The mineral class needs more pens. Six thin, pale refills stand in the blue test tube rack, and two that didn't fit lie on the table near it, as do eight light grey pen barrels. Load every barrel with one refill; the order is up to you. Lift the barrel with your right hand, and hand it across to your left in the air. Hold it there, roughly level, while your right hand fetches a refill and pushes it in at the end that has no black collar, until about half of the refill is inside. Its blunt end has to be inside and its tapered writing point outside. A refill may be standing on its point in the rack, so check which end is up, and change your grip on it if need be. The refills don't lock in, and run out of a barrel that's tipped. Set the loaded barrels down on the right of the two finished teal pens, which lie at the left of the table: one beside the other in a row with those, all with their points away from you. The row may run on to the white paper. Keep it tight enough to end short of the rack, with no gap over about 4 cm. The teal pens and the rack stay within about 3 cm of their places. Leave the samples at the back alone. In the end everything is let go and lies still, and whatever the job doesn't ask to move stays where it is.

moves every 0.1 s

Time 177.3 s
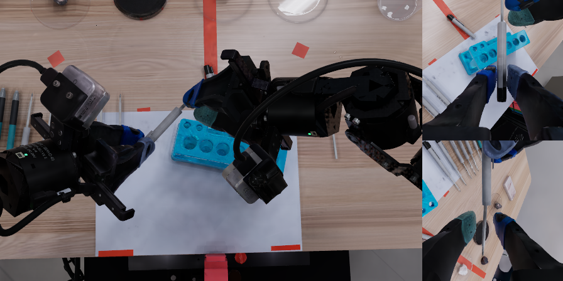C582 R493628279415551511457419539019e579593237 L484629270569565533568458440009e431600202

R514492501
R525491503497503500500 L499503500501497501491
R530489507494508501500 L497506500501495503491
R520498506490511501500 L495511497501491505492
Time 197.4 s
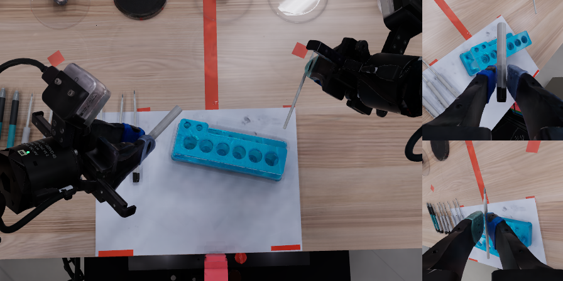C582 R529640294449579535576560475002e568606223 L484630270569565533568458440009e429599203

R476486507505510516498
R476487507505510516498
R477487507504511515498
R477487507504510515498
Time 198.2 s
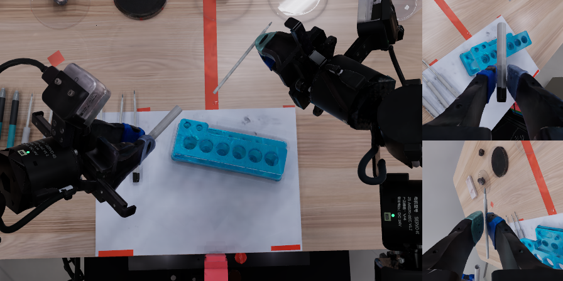C582 R513631299437553557543585468002e549612216 L484630270569565533568458440009e429599203

R486494499502504507499
R490495499501503505499
R492497497501501503499
R494499494
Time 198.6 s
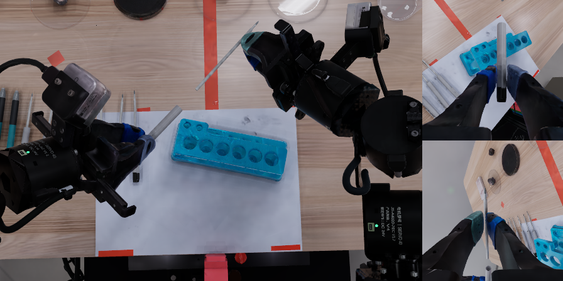C582 R509629299437548561536588468002e545612213 L484630270569565533568458440009e429599203

R494500493
R493500493
R493500494
R495500495e505500495
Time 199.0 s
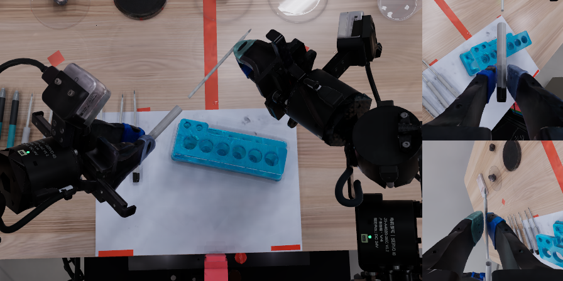C582 R507629297436548560536588468002e545612211 L484630270569565533568458440009e429599203

R498499497e506500497
R500501497
hold
hold
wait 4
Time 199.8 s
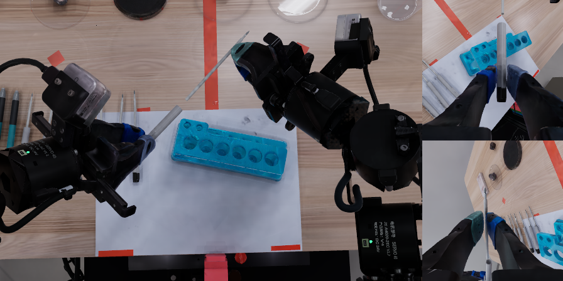C582 R506629296436548561536588469002e546612211 L484630270569565533568458440009e429599203

hold
R499501500
R497501499
R497501498
R497500498
hold
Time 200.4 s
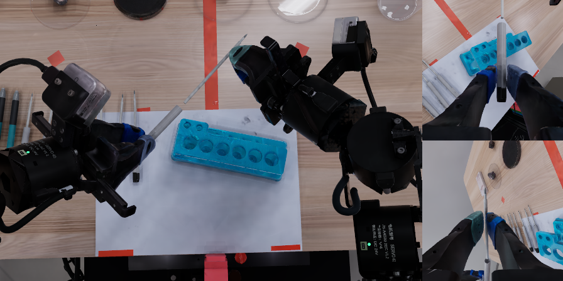C582 R506629295436548560536588469002e546612210 L484630270569565533568458440009e429599203

hold
hold
hold
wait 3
R498501498
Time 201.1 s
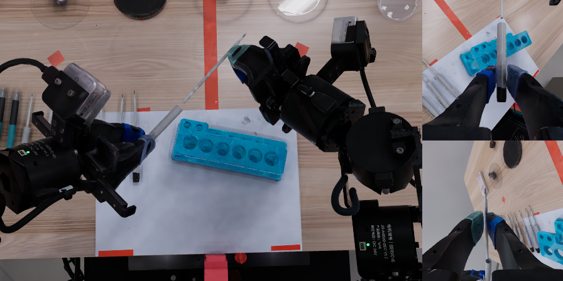C582 R506629295436548560536588469002e545612210 L484630270569565533568458440009e429599203

R497501496
R496500496
R496499497
R496500496
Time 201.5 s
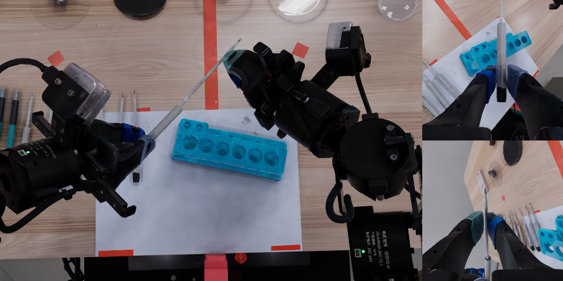C582 R504629294436548560536588469002e545612209 L484630270569565533568458440009e429599203

R495500494
R496500495
R498500497e505500498
Re506500500
